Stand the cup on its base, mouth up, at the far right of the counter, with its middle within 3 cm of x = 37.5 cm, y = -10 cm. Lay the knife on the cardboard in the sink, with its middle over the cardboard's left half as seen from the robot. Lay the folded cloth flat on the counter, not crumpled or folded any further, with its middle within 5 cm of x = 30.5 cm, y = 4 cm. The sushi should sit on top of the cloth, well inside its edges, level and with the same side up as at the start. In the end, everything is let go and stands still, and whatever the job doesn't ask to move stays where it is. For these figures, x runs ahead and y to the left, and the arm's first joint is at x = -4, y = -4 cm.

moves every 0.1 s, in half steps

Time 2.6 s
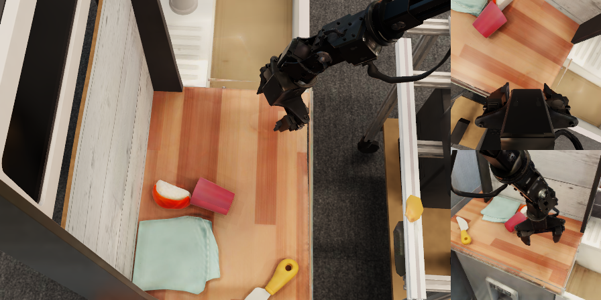C568 R514679339474596503545515412050

R501504468500494496483
R503506434502488490483
R502510400504478486491
R503516379504472482500
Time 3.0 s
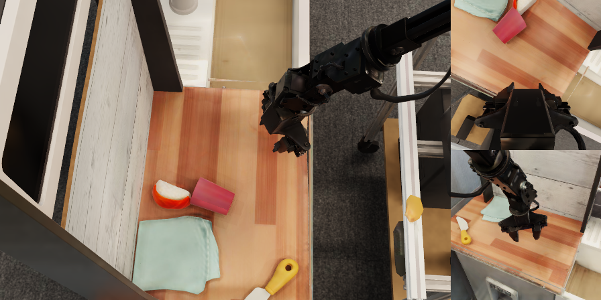C568 R514680327479598502550512414034

R504516371504472482500
R502514370505472485500
R505514369505470485500
R504516371505470485500
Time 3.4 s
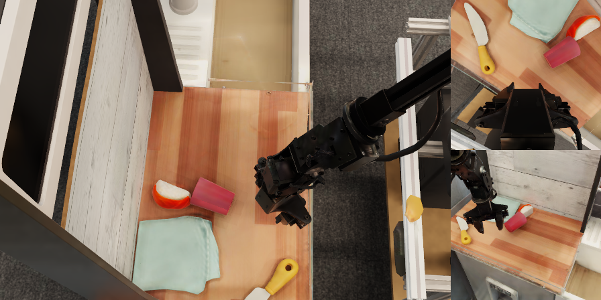C568 R514683306489599500562507421034

R505518378505474485500
R505522384505476485500
R506532415504478486500
R509540445503482488500
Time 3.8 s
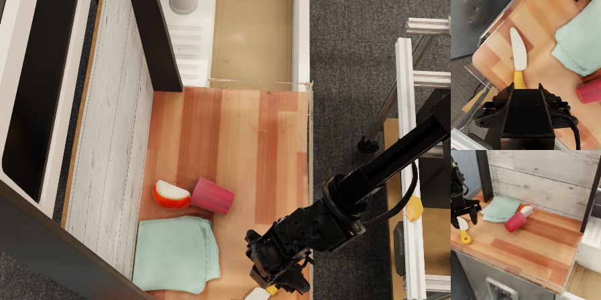C568 R513689284499600502574502433034

R508526473504492491500
R506508487504496495500
R503498493
R504498495
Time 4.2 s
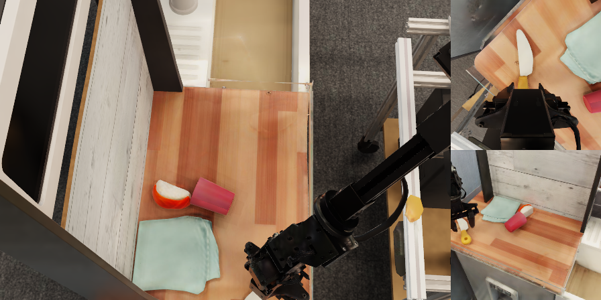C568 R513691282502600503576501435034

R504498495
R504498495
R502498496
hold
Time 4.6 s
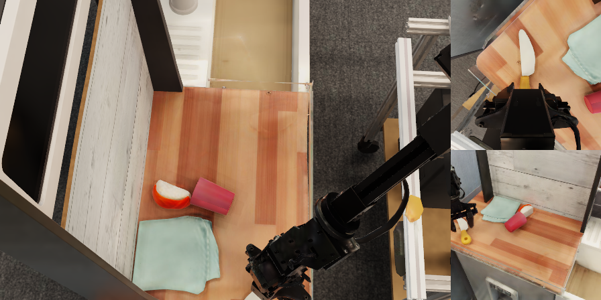C568 R514691282502600503576501435034

hold
hold
R504518500
R507534503
R507540505
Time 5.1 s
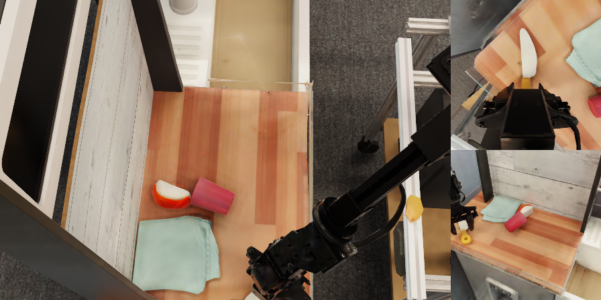C568 R514695282503600504577500436034

R503534503
R502520501500500500474
R504508502500500500474
R502504501499500502486
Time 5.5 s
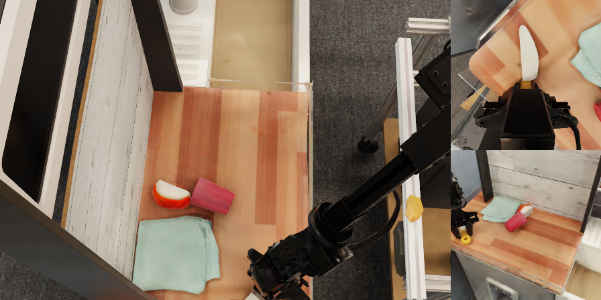C568 R515698282503600504577500436021

R499502502499500502487
R499502502497500501487
R500502500497500501487
R501482503
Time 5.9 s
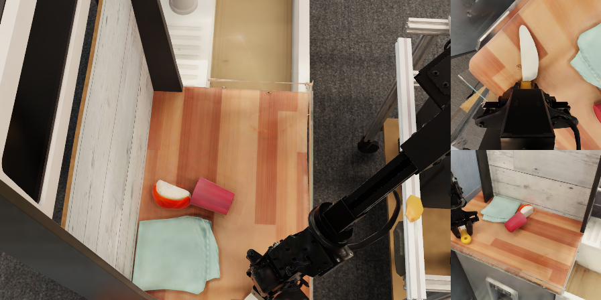C568 R514698282502600504577501436021

R501464503
R504458502
R500454500
R499472502
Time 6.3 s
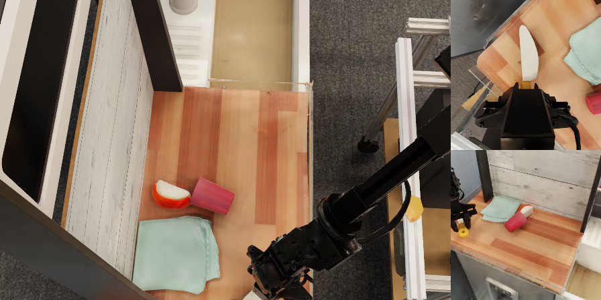C568 R514691281501600503577501436021

R499488502
R503496503
R503496503
R501496503
R501498503
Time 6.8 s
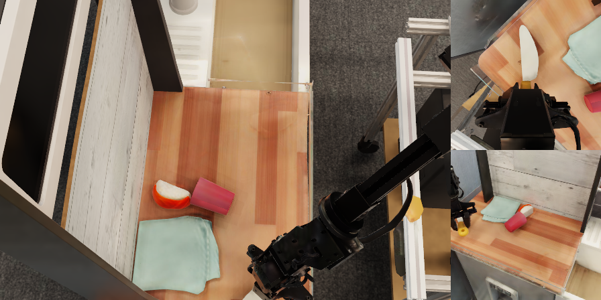C568 R514690281501600503577501436021

hold
hold
R500486530
R498476560
R492478599
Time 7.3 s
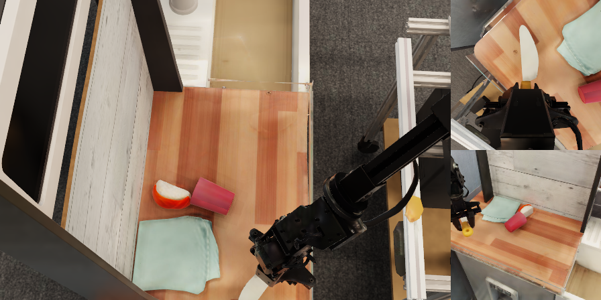C568 R515687289502600503579501438021

R491488627
R490496642500508500490
R488498643500508500490
R488498643501508503490
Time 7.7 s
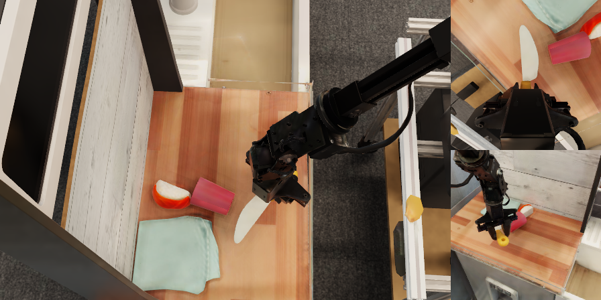C568 R514686315504600504579499438021

R490500644501508503490
R491500645502506501490
R493502645500508500490
R492502647502508501490
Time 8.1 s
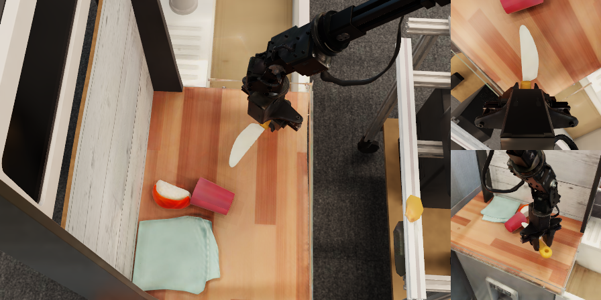C568 R512686342502600503578500437021

R492502649502508501490
R494504648
R494504648
R496522638
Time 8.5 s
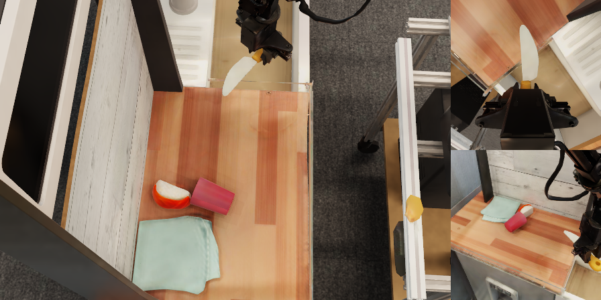C568 R510686369501600503577501436021

R499542628
R507576579
R507602538
R505614513
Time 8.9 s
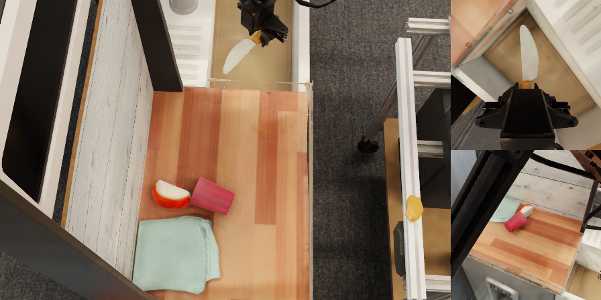C568 R511701382503600502575499434021

R501612507
R500602504
R503596503
R502570505
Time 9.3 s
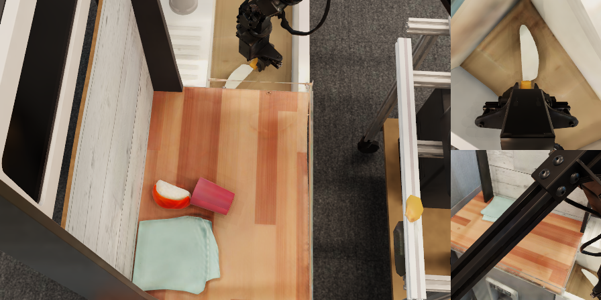C568 R511720381504600501575498434021

R502548505
R499524508502496501517
R499510508504496502517
R499506506502498501513
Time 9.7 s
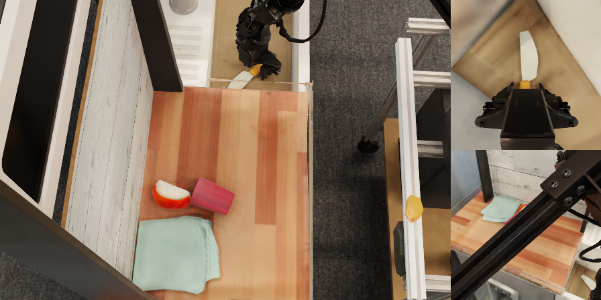C568 R511724382503600502575499434035

R499504506
R500504504
R499504506
R500504504
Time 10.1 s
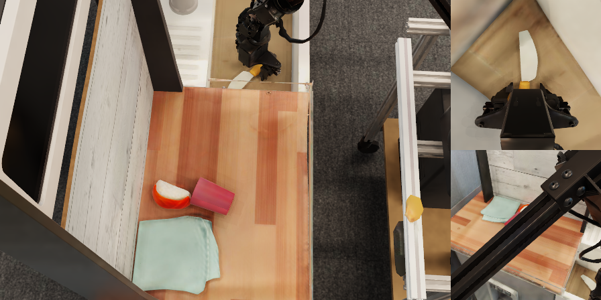C568 R511724382503600502576499435037

R500502504
hold
hold
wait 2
R503468499
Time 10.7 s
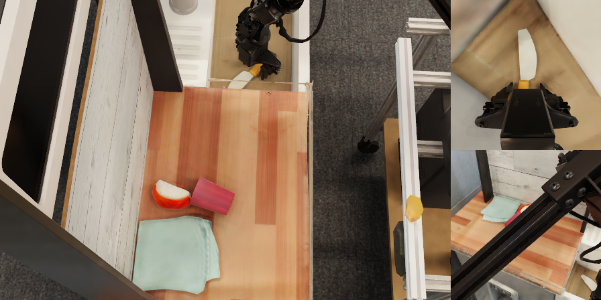C568 R511724382503600502576499435037

R502432501
R497392501
R497370501
R495368481502508501512
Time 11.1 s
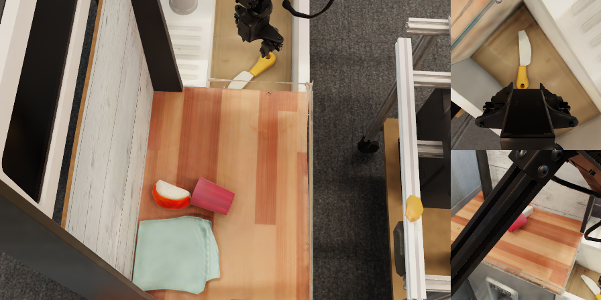C568 R510703383502600503575500434039

R489374460502518501512
R480414417503534499507
R466450378503544497500
R464474358501542494500
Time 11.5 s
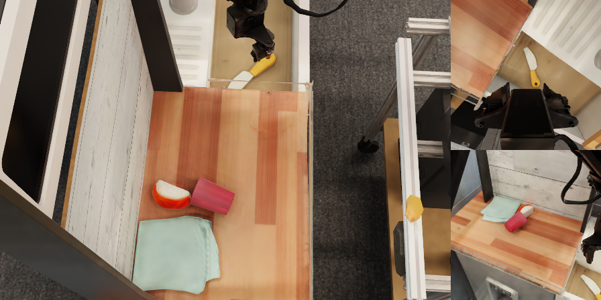C568 R507688372503600504554502416048

R467484357499544493500
R468484359500546496500
R469484360500544496500
R473484357498546495500
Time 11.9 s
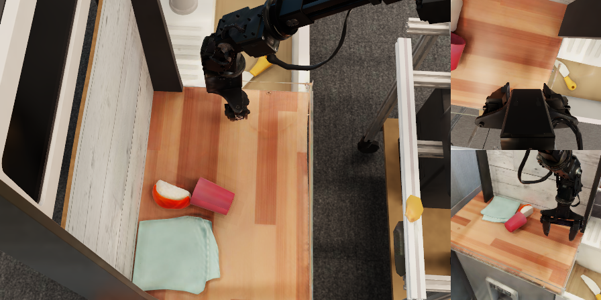C568 R501686343510600501514500401048

R470484358500546496500
R467488361499546497500
R468492364499546497500
R481514398498538495500
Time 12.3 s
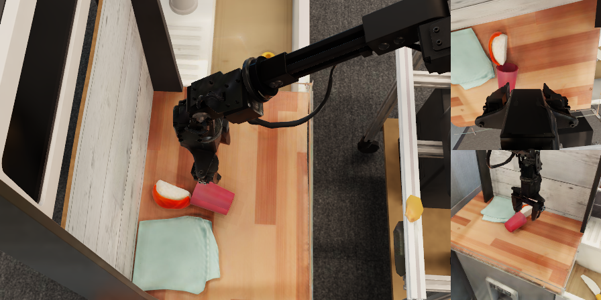C568 R495683319510599498477501403048

R491532431497530497500
R500524465497518497500
R504508482
R501498487
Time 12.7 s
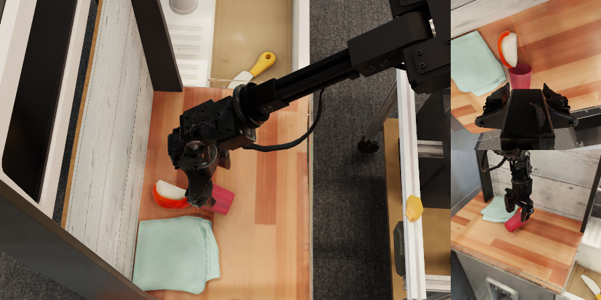C568 R495687314513599497467502406048

R501498487
R501498487
R500498489
R501498494
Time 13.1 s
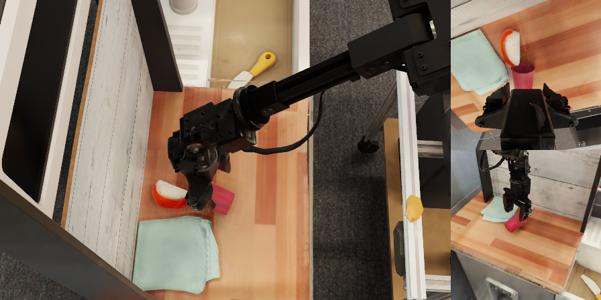C568 R495687313513599496467501406048

hold
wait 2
R500524496
R497548492
R500554496
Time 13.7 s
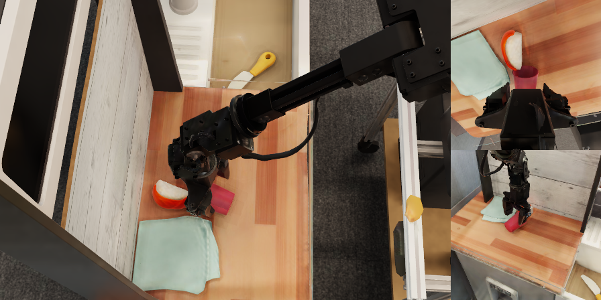C568 R495692312513599496467500406048

R501546498
R500526500500500500479
R502510501500500500479
R500504500500500500488
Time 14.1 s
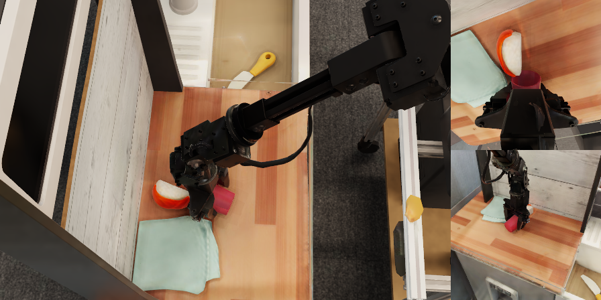C568 R495696312514599496466501406039

R498502499500500500489
R500502500500500500489
R503486499
R505470498
R511464496
R508458497
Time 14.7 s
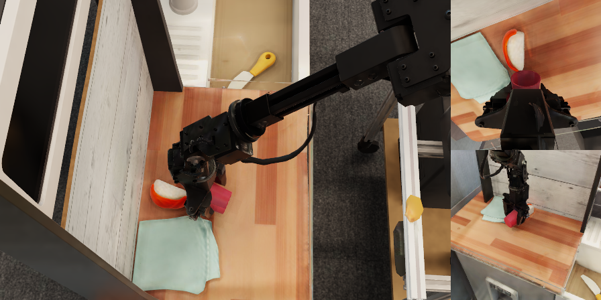C568 R494691311511599496466499406039

R509476500
R506492501
R508500501
R508500501
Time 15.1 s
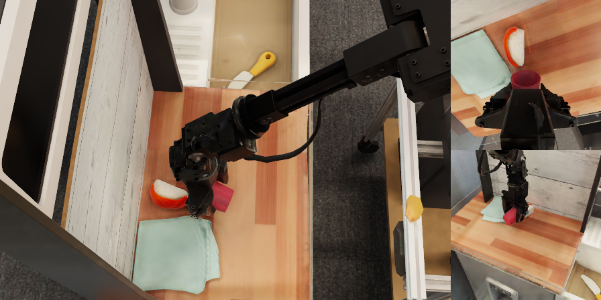C568 R495690311511599496466500406039

R506500501
hold
hold
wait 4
R497496512500498515490
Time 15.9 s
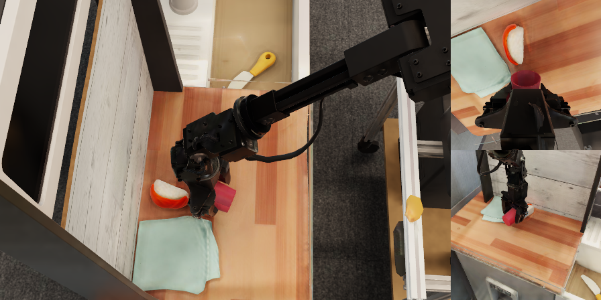C568 R496690311511599496466500406039

R495492522500498530490
R491486535501496542490
R491484542501494548490
R491486551503496549490
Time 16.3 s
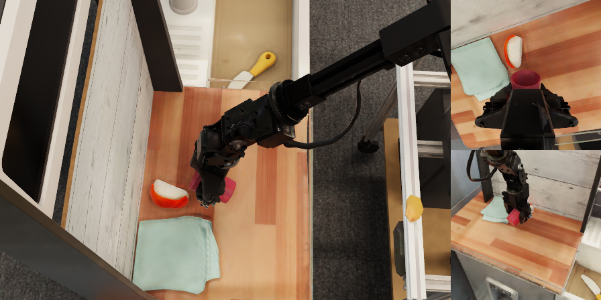C568 R494688315481598495471489405039

R490486552507498549490
R488488552510498548490
R488488552512496549490
R488492553514496548490
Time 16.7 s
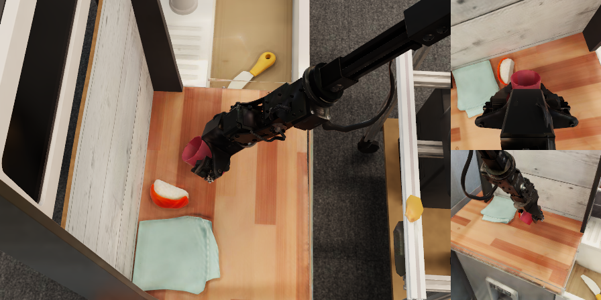C568 R490685324446584499478485403039

R488496553517496547490
R485500555516502544490
R487506555518500543490
R487512555521502542490
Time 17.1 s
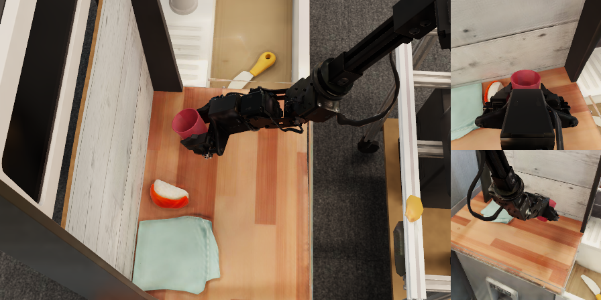C568 R485682333419559508483490402039

R485516555522502540490
R485518550522502540490
R483518549522504540490
R484528541520504535490
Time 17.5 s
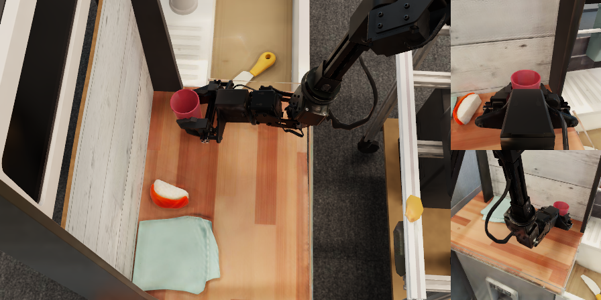C568 R482685342406531517482499402039

R486538533516502529490
R493546521510500513490
R497544512
R497522507
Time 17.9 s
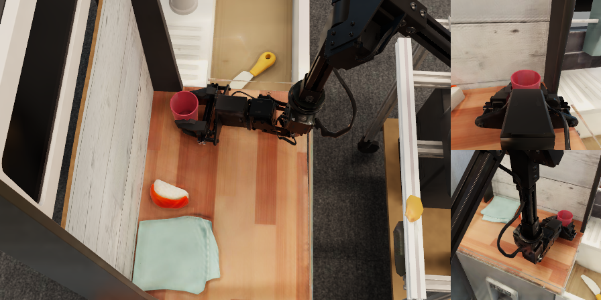C568 R481692345404522519481502402039

R496506505
R498504504
R498502504
R499504506
R500504504
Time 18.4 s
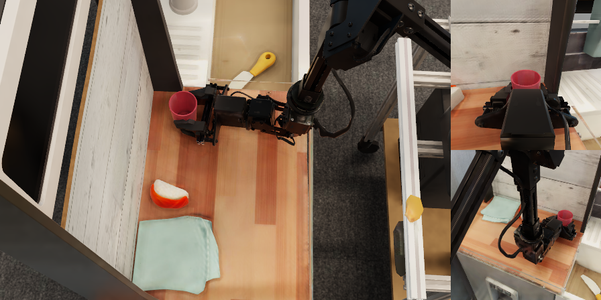C568 R481692345404521518482503402039

R500502504
hold
hold
hold
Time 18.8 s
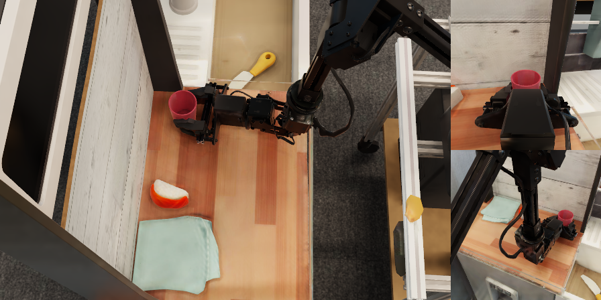C568 R481692345404520518482503402039

hold
R500502500500500500514
R500500500500500500510
R500500500500500500507
